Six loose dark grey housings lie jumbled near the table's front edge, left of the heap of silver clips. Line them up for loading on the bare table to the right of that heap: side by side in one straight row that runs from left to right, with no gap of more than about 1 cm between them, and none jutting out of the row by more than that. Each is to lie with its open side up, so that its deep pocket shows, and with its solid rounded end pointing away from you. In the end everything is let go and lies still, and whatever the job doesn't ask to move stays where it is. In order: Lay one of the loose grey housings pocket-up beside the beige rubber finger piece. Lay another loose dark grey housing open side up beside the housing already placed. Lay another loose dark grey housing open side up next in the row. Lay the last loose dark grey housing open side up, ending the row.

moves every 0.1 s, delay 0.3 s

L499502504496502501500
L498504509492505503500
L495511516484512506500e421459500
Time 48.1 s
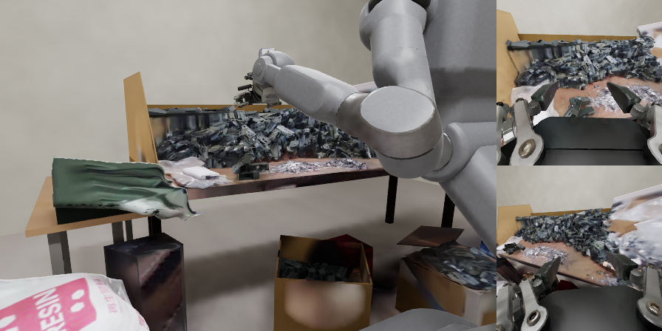C511 R696503560431526567569497572089e747469419 L506506507484527595599499517088e557514362

L494520520476518508500e395432507
L488530517471522510500
L488534515471525509500
L484537512472526508500e418372555
L484538510473527506500e440344581
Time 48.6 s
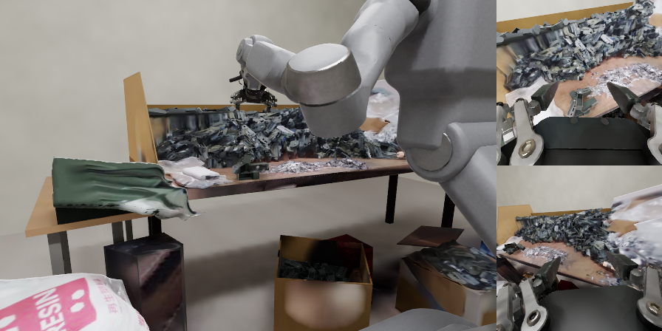C511 R696503560431526567569497572089e747469419 L505513515503556583599511489088e524487370

L483538505475524505500
L480535500478521504500e488415593
L485526500485514502500
L489516502492507501500
L495507501497503500500
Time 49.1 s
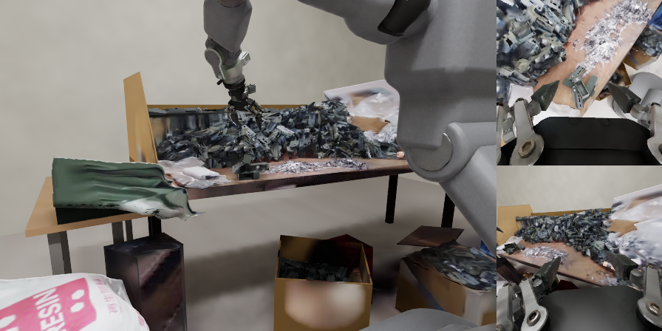C511 R696503560431526567569497572089e747469419 L502527520527583548582506443088e495436398

L498501501
hold
hold
hold
L500500500502504502500
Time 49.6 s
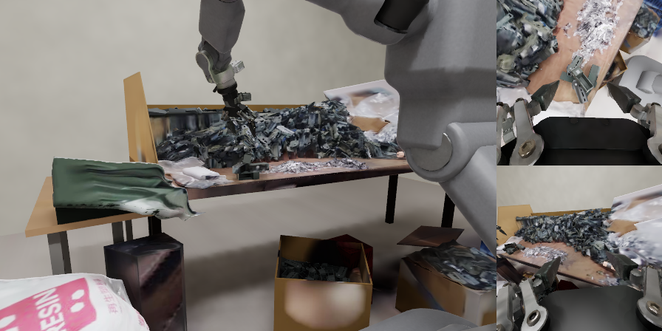C511 R696503560431526567569497572089e747469419 L499532520530588536576500435088e494426415

L501500499503508505500
L503500496507517510500
L504501494510525515500
L505502493511529518500
L507501493511532519500
L508501493510533519500
L507502493510532520500
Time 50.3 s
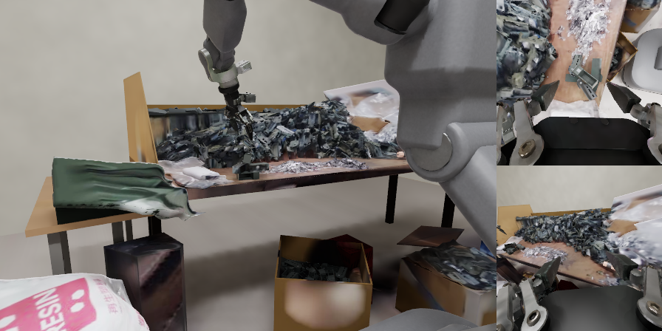C511 R696503560431526567569497572089e747469419 L498533519524589538551522417088e495426411

L508502493509532520494
L509502492507532520494
L508501493507532521484
L509502493506532521487e501520479
L510503493505532521479e501520481
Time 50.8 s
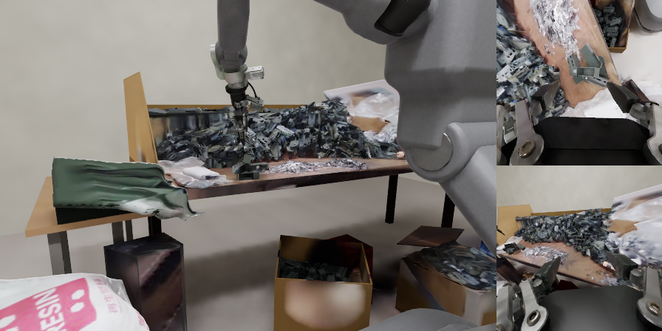C511 R696503560431526567569497572089e747469419 L499533516513590542483544412086e496429402

L509501495505533521485
L509502494503532522481
L509504494502531522487
L510504495501532522489
L509505495500532522495e503493496
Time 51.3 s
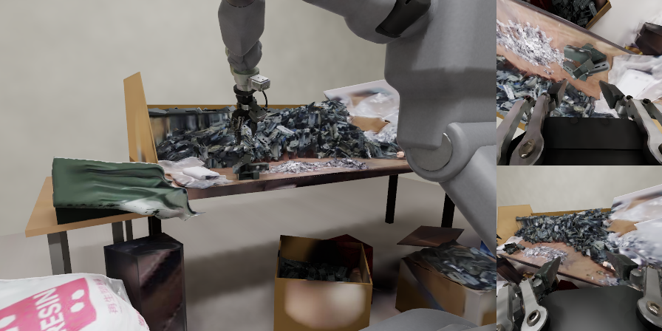C511 R696503560431526567569497572089e747469419 L500534513500588547417526451058e497436393

L508505496500527519500e503474506
L506506495499523517500
L505508496498515510500
L505509498498508504500e501472519
L502506499500503502500e501476516
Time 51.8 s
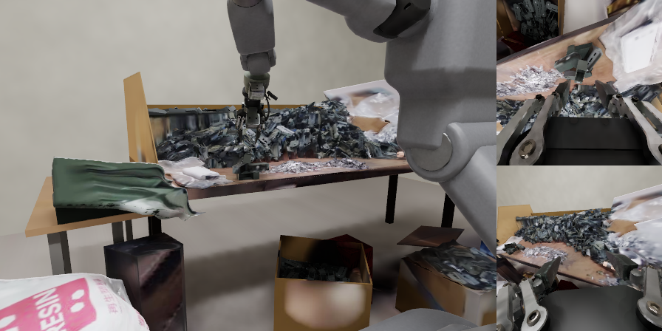C511 R696503560431526567569497572089e747469419 L502536511491586550400491497048e497436391

L500504497
L502503497
L502500500
hold
hold
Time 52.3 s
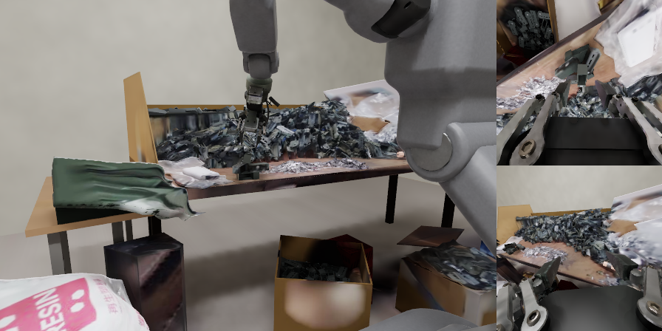C511 R696503560431526567569497572089e747469419 L502538511490586550402484508048e498427396

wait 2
L500505502501500499500
L498510504501500498500
L496515505502499497500e497498513
L494518507503499496500e496500514
L495519506
L495517507
L497512507
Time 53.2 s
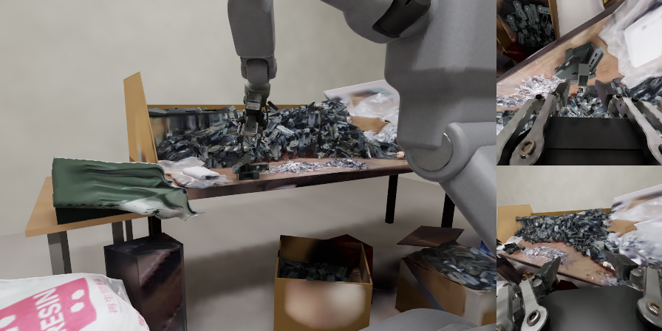C511 R696503560431526567569497572089e747469419 L502542513493585553401487507048e497428399

L497510505
L498507504
L498504503
L498502501500500501460
L498501501500500501460
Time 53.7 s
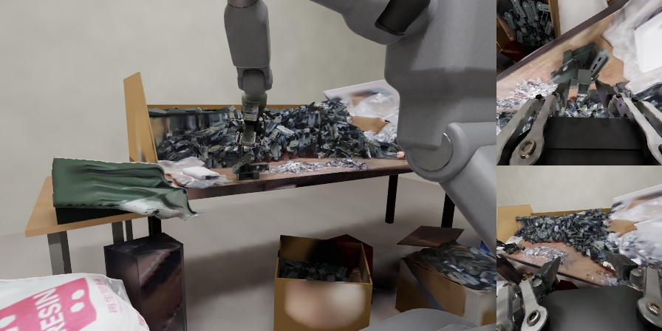C511 R696503560431526567569497572089e747469419 L502549516494585553401489507048e495429406

L499500501500500500463
L499500500500500500476
L499500500500500500476
L499500500500500500476
R493500501501498497500 L499494500
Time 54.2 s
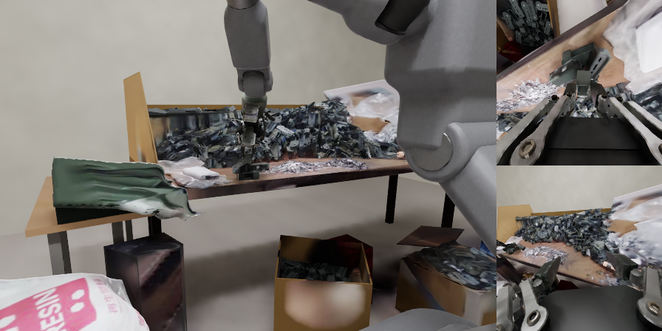C511 R696503560431526567569497572089e747469420 L501550516494585553401488507025e495428407

R485501501502497493500 L499488500
R465501502505493486500 L504473502500501500490
R449502502506489481500 L509463504501502501490
R436500502507485478500 L520460514502504503490
R433501502508483477500 L531466518502506504490e507475515
R431501501508481478482 L539474524502507506490e506472531
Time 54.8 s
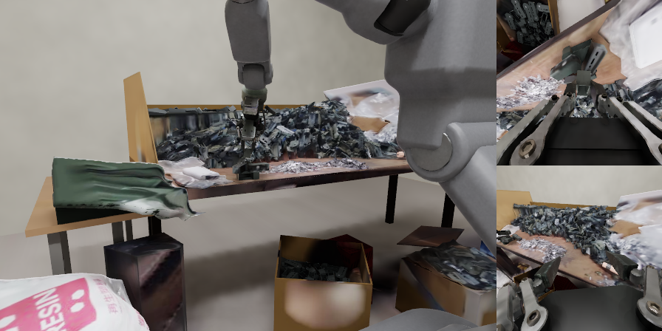C511 R685505562431536563561481577089e750467427 L502540517493584553401487508025e496425406

R430502501508480478482 L542482526502507506490
R431502502508479479472 L547491525501508505490
R431502501508477479481 L547494525501508505490
R432502502508477480479 L547497526501507505490
R431503501507476481487 L547498526501507506490
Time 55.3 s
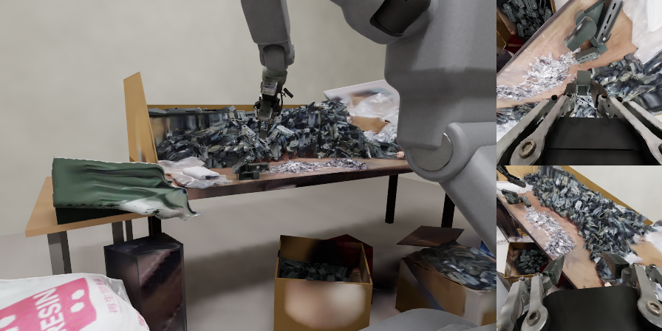C511 R657507564433555550526454585072e759461452 L518529527491582556404478516025e499415415

R432504503506475483491 L547500526501508506490
R433503505507475484500 L547501526501508505490
R435504506507475484500 L545503526501507505490
R434505505506474485500 L544502528502506506490
R434506507505473487500 L544503528501506506490
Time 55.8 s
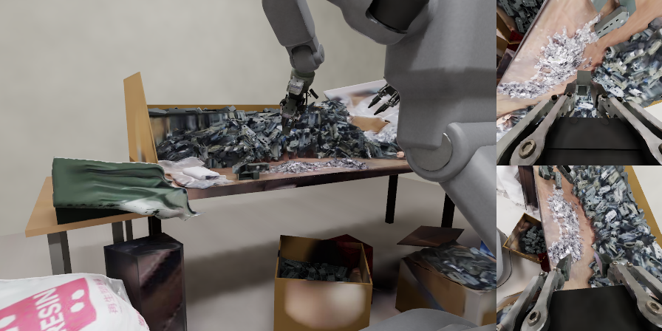C511 R624510565438573531473444578047e752453502 L541527540489580559409468527025e505409442

R436508507504474487500 L544504528501506505490
R446512507503478489500 L537503526502505505490
R454512507503480492500 L532504522501505504490
R472514506501489495500 L521502515501503503490
R484514504500496498500 L511501511
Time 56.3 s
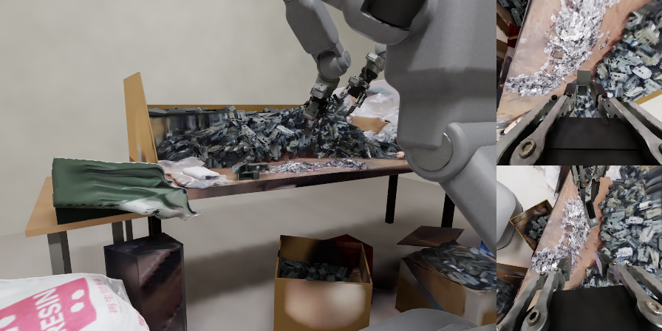C511 R592514566448585511429450550047e722444538 L563529553487578561416458536025e518409468

R495510502 L505501505e497509504
R499505501 L501499503e494508500
hold
L499499502
L499499502
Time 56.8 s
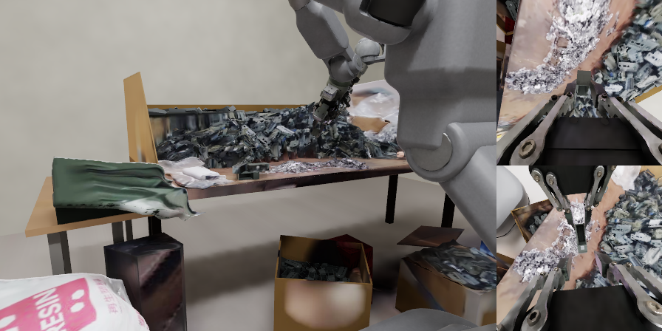C511 R582519568452588505420454538047e707442546 L571530558487577563419455538025e524411477

L499499501
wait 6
R497505501
R493511502501499499500
R491517501
R489519501500498499500
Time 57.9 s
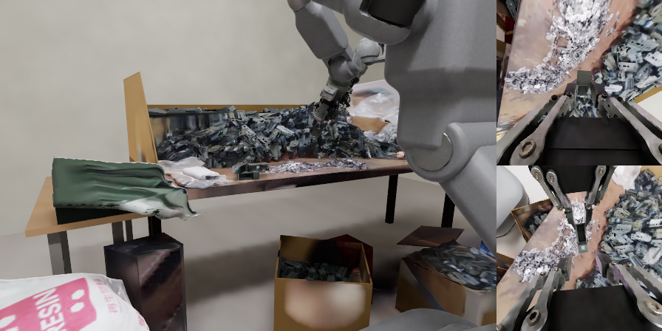C511 R582519568452588505420454538047e706442546 L571530559487577563419455538025e523412477

R491519501
R492518501
R495513501
R497509500
R498503501500500500460
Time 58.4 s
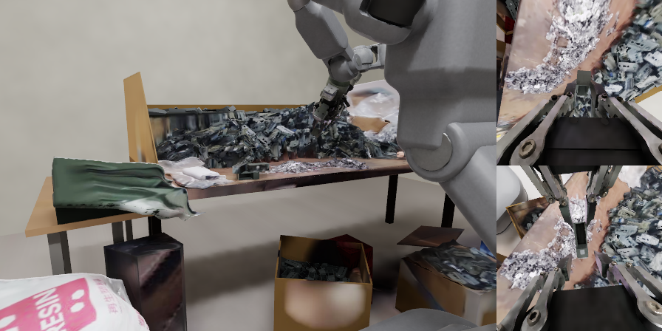C511 R576528569453588505418454535047e701444549 L571530559487577563419455538025e523412477

R499501500500500500460
R500500500500500500464
R501500500500500500476
R500500500500500500476
R500500500500500500476
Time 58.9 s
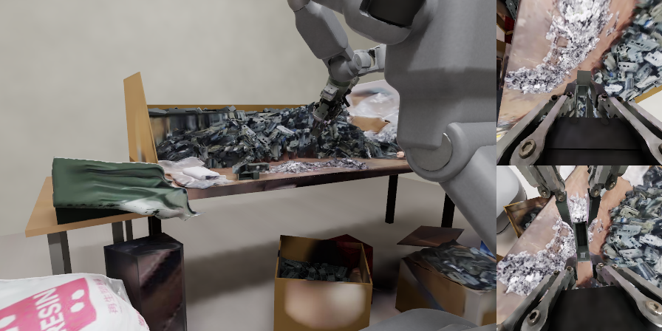C511 R575530570453588505418455535025e699446549 L571530559487577563419455538025e523412477

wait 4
L499500500500501500516
L499500500500501500516
L500501500500500500514
L501501499499500500505
hold
hold
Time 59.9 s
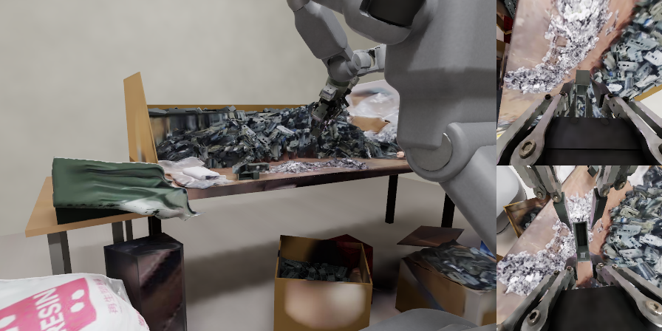C511 R575530570453588505418454535025e699446549 L571530559487576563419455538037e523412476

hold
R501504503 L502495494
R501509508 L501488488
R515515516502498498490 L493485479499490491500
R529517521503495496490 L485485474497479483500
R543514523503492493490 L477489475496472479500
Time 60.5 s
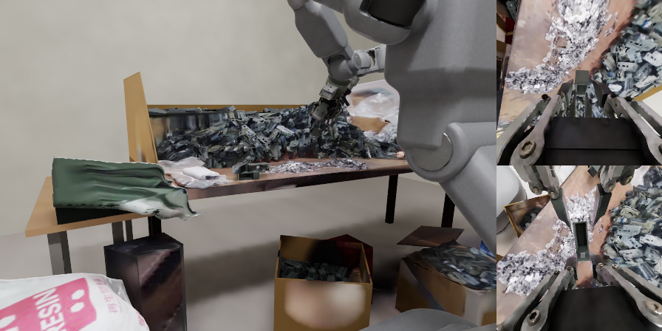C511 R576531570453588504418454535025e699446549 L571529558487577563419455538039e522411474

R549510522504490492490 L474492478496470478500
R550505522505490492490 L469497479496468479500
R551504520505489492490 L468499481496467479500
R550503519504489492490 L467501482496466481500
R551503518504489492490 L466502484495465483500
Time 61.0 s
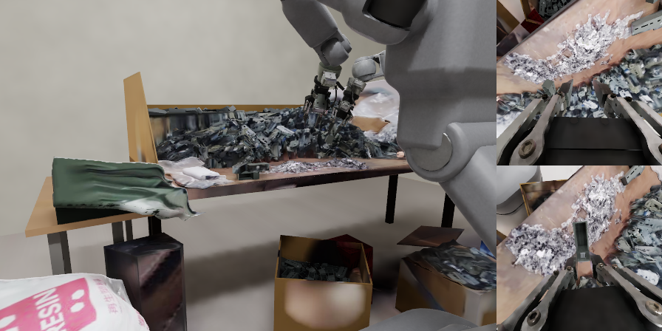C511 R593538578461592503410462519025e705445547 L560524545488585551401487500039e510412459

R551503518504489492490 L466504484495465484505
R551504517503489492490 L465505485495464485505
R551504517502488492490 L465507483494463486507
R552504516502488492490 L465507484494463487505
R552504516502489492490 L464509485493463489506
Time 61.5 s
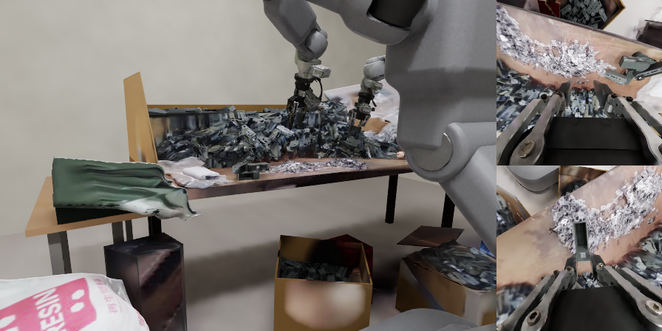C511 R619541586475597502403475495025e714443543 L543526535491593535421515440042e500418444

R552504516503490492490 L464511485493462490500
R529502510501494496490 L478507492496478495500
R545501514502491492490e419388494 L478508491496478496500
R568501524503488488490e406403491 L474513486493467494500
R583504527503487486490e425437493 L467518485492461494500
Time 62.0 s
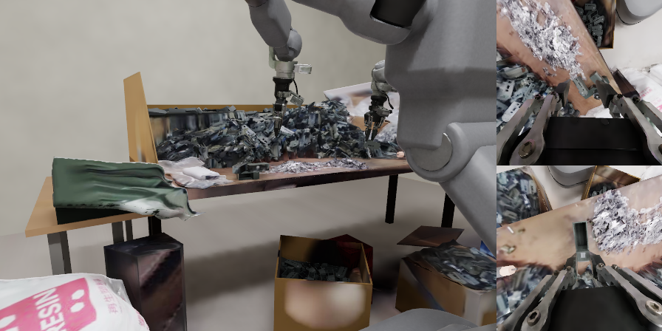C511 R638545591484599500404485475025e715436540 L527530527494598519477517404049e496425437

R588505529503487486490e453469496 L468520486492462495500
R566513522502494491490e480497503 L475523489493467497500
R537521512500500497490 L482524492494472499500
R518521504 L491521496496484499500e503499514
R508516502e484506506 L496518499498494500500e505494513
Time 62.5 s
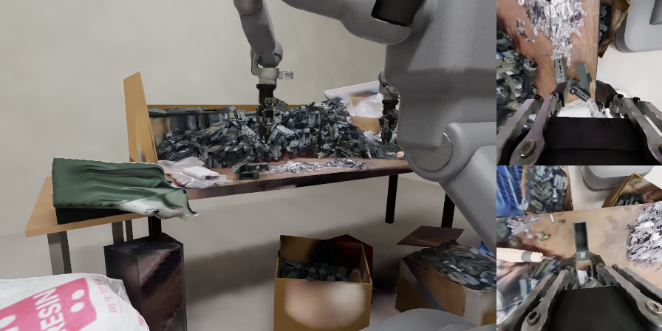C511 R663549598498600500410498456025e689409540 L514537520496600504536505407050e495429437

R501508501e483500503 L496510498
R503502501 L498504497
L500502498
L500502498
L500501498
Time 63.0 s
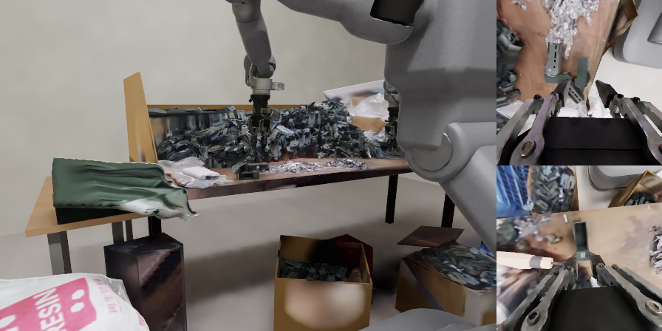C511 R670556600500600499410499456025e685412542 L510545519497600499555501416050e495430442

L500501498
L500502498
L500502498
L500501498
L500501498
L500502498
L500502498
L500501498
L500501498
L500502498
L500502498
L500501498
L500501498
L500502498
L500502498
L500501498
L500501498
L500502498
L500502498
L500501498
R502501501501500500490 L500507499500500499500
R503503502502499501490 L500513499500501498500
R505505501502500501490e490498500 L501519498500502497500
R506507500502500501490e487498501 L500522499501502497500e502500507
R507508499 L500522499e503497510
R505509497 L497520497
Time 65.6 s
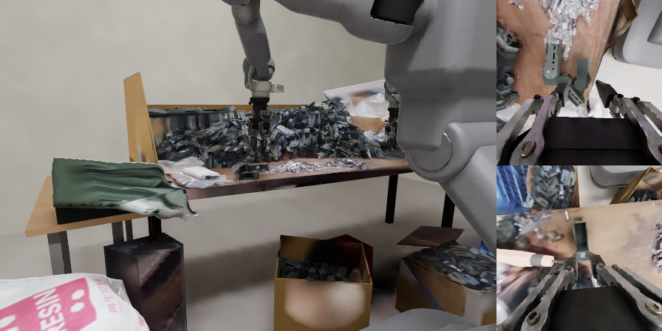C511 R670557602497600502410499456025e684412543 L511549519499600499553500415050e495432443

R502508498 L499516498
R501506499e487501502 L500515496
R500504500e484500501 L500510498e504495509
R502502500 L500507498e506491510
R502501500501500500514 L497502499499501501460
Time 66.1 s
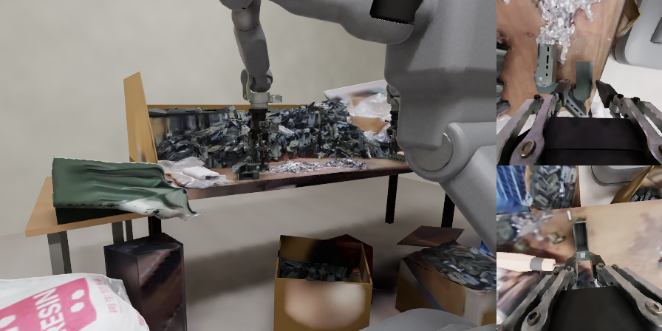C511 R672561601498600503410499455025e681413543 L510557519500600500552500415050e496433446

L498501498499500501460
R501500498e497499500 L499501499500500501460
R501499499500501500493e496499500 L500501498500500500472
R501499499500500499490 L500501498500500500472
R500500499500500499492 L500501498499500500472
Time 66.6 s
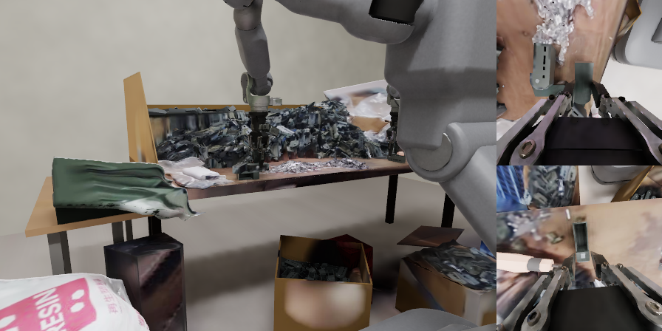C511 R672562602498600504411500455035e678413544 L510559519500600500552500415029e497431449

L500501498
L500501498
L500501498
L500501498
R500492498 L500493498
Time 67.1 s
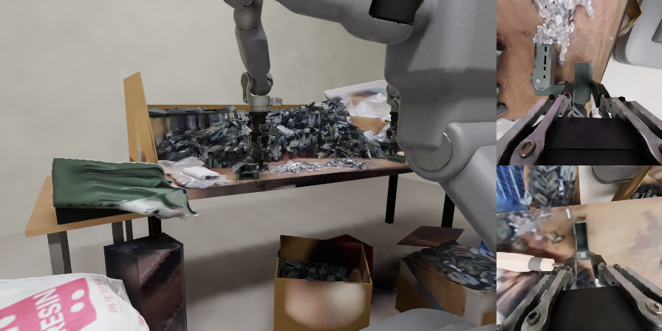C511 R672561602498600504410500456028e676412543 L510559520500600500552500415029e497430448

R500483499 L501484499
R488465497499506505500 L507467505505507498490
R477453493497512509500 L513455509508514496490
R463451488496517512510e498468479 L525457517513522495490e502477475
R454457483495520513510e493470479 L535464524516528494490e501485479
R449464478493520513532 L541474524517529495490
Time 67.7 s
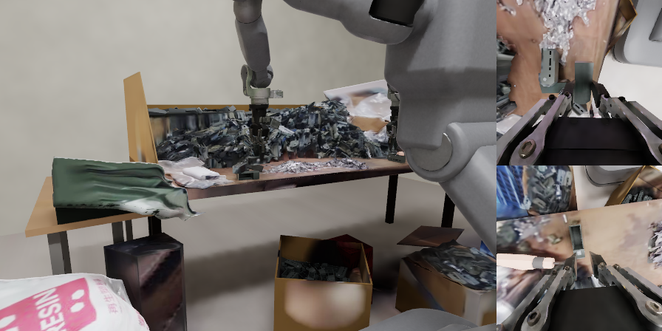C511 R669553599495600502408496461028e677407540 L512550520502600503546501411029e497427445

R447468477493520513527 L543479528519528496490
R446473476491519512540 L548483529520528498490
R445475475490518511527e518490490 L548486529521528499490
R440476475489518513522 L550490529521527501490
R438478474488518513510 L549494528521525502490
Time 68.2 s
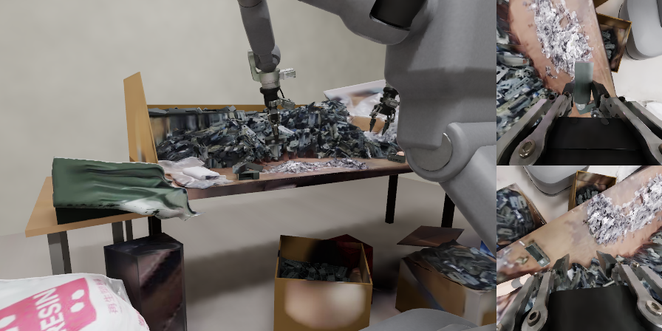C511 R643534590471596497404471500061e675395532 L530535534517594528500529404029e497422436

R441482473486518512505e508499498 L552495528522526503490
R441484473486517511500e518504503 L550496527523525504490
R438485473485516512500 L550498527524523506490
R437487472484515512500 L550499526524521507490
R448497476485512509500e517521516 L545500522521517506490
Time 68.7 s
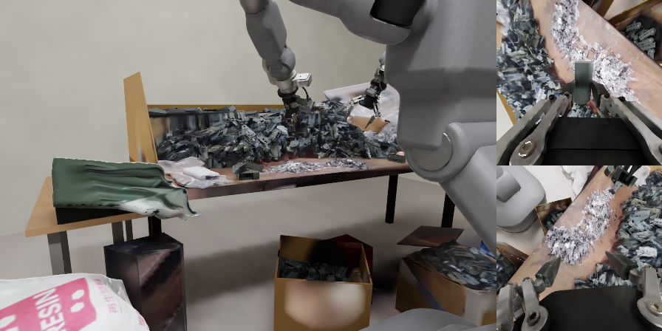C511 R613524577449585491420456541088e678393529 L553530551532579553456562435029e497426440

R456503478487510507500e523527520 L538501519518514506490
R467502486491507507500 L525502512512509504490
R480507490496501503500 L515501508508506502490
R491505498 L505500505504502501490
R496502501e505506503 L502501501
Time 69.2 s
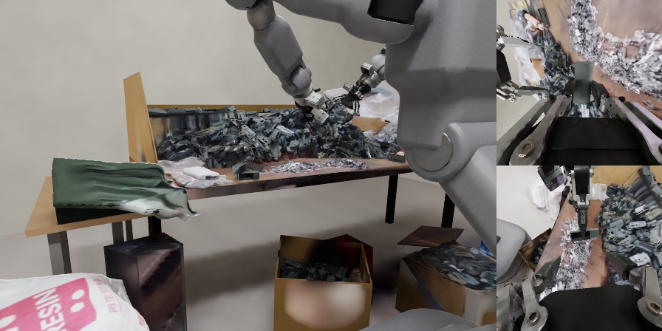C511 R587520567432572486441458569088e684400534 L574529563543560568433571479029e499431453

R499499502e508504502
hold
hold
hold
hold
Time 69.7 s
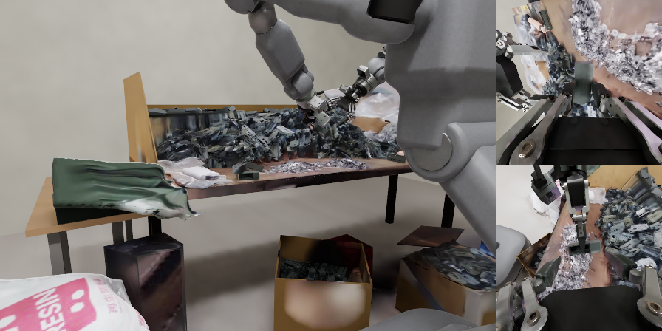C511 R583522565431571485442459571088e684403537 L576530565544557569431571485029e499432455

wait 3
R495503500
R491507500502499500500
R487510500
R486511499502499500500e495512508
R487512498e498514509
R487510497
R489509498
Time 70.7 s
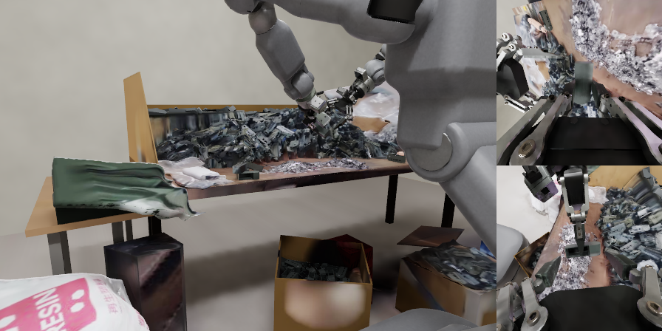C511 R579525565432572486441457568088e682405538 L577530565544557569432571485029e499432455

R491508499
R494505500
R496504500
R497501500500500500460e503505503
R498500500500500500460e503504502
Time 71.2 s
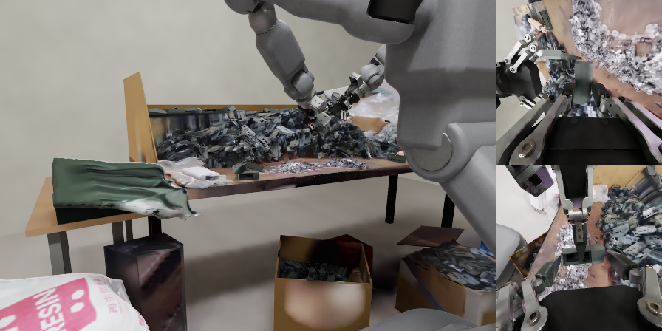C511 R575529564431571486441457568088e680409541 L577530565544557569432571485029e499432455

R499500500500500500460
R499500500500500500460
R499500500500500500460
R499500500500500500460
hold
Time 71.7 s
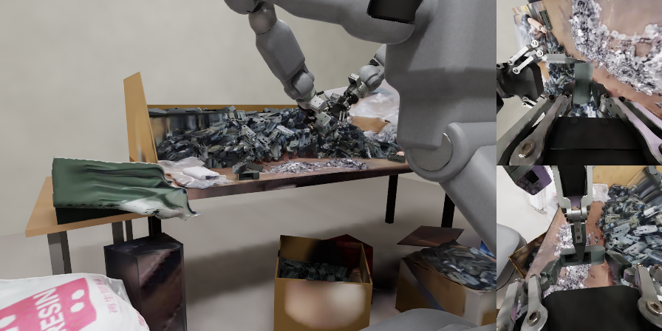C511 R574530564432572486441457568079e680410542 L577530565544557569432571485029e499432455

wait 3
L500499500500501500516
L500499500500501500516
L500499500500500500514
L499501500500499500505
hold
hold
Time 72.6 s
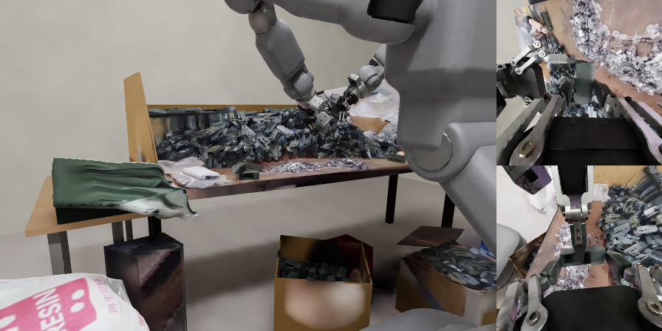C511 R574530564432572486441457568079e680410542 L577529565545557569432571486041e499432455

hold
R505504505 L495497494
R509508510 L491493489
R527514518499502495490 L478491482491494498500
R543517522498504490490 L468492477481488496500
R554515526499506486490e520498496 L460491481477484495500
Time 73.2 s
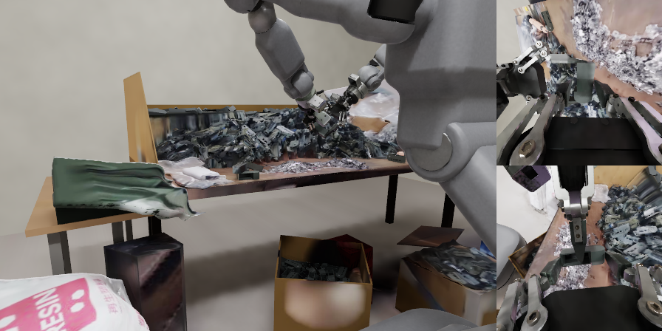C511 R575530565431571486441457568079e681410542 L576528564545557569432572485043e499431453

R558511525500507484490e521495494 L457495484476481494500
R558508522500508485490 L452498488477478496500
R559508521500508485490 L450501490477477498500
R561509519500508484490 L451504491478476499500
R562509518501508483490 L450507492479475500500
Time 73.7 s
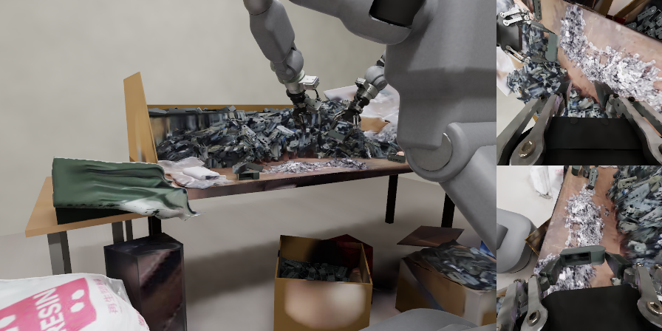C511 R601539575449586489439473575079e687410541 L556528551533579552451561437043e498423443

R561509518501508484490e510495495 L450510491479474502506
R561510517501508484490e510498497 L450511492480473503506
R560512517502509485490 L451513493481472505506
R561513516503508484490 L450518492482471506500
R561516515502508484490 L454522492483471507500
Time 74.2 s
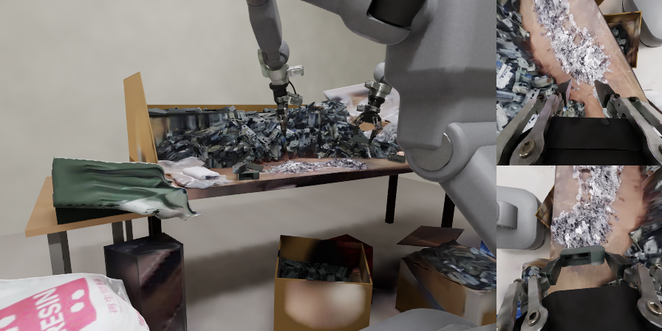C511 R629544583473596494444489582079e689406538 L535531546516594529485532406046e501419448

R559519515503508484490 L455525492484471509500
R549526512502505490490e504515508 L466527495487476509500
R536530508500502496490e511521510 L476528496489479508500
R522525505 L486523497493488505500
R510518502 L493518499498496502500
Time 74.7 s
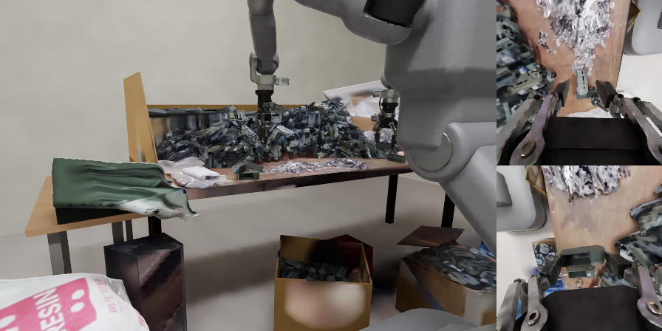C511 R660554591500600501454499589079e689408539 L512543541494600500536502407050e508421464

R503509501 L496509500
R502504500 L498503499e503498503
L498500500e504496502
L497499501
L498499500
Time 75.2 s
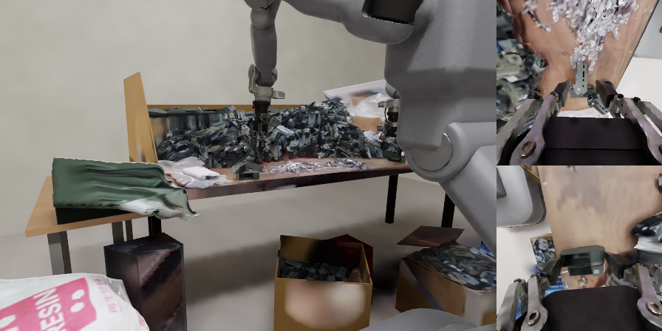C511 R665561592501600500456500590079e691414542 L510550540491599493546498411050e511426471

L498499501
L498499501
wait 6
R501501501 L500505500
R502502502 L500511499
R503504503 L500518498
R504506503500499501490 L500522498499500500500e506508512
R503507502 L499521498e507507512
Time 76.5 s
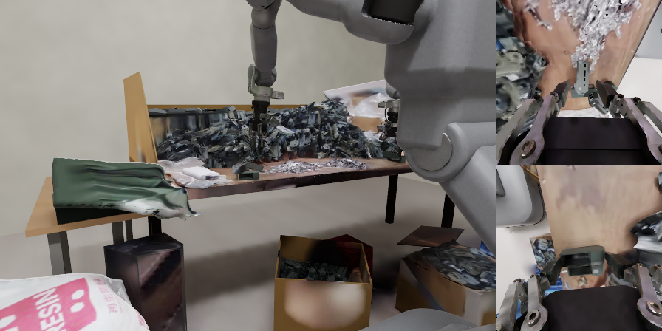C511 R666562592501600500456500590079e691414542 L509552540490599493547498412050e512426473

R502506501 L497519497
R501505500 L497516497
R500504500 L499514498
R499503500 L499509499
L499506499e506499506
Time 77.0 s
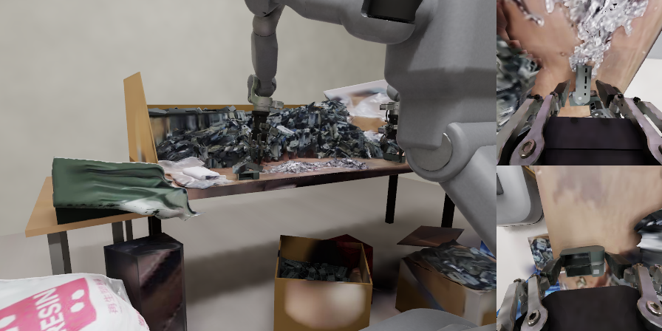C511 R667564593500600500455499589079e691416543 L508560540490599492547498412050e513429476

R499500500500500500514 L500504500500500500460e506497506
R499500500500500500510 L497501500500500501460
R499500500500500500508 L498500500500500501460
L499500500500500501472
L500500500500500500472
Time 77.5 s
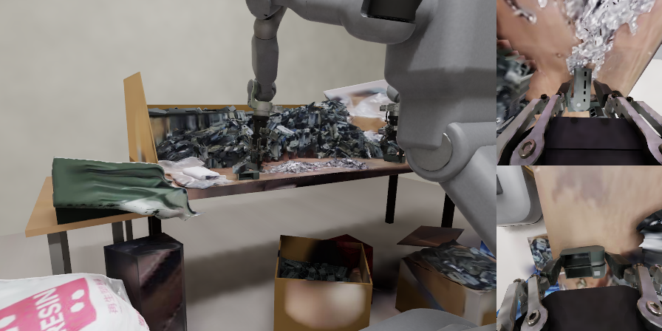C511 R667566593500600500455500589082e691417544 L509564539491599492547497412035e514430478

L500500500500500500472
hold
R499492500 L500492500
R499484500 L500484500
R490466497499497503500 L506468502503505498490
R482454494497493506500 L512458502506510495490
R467451492496490509500 L525457507511517492490
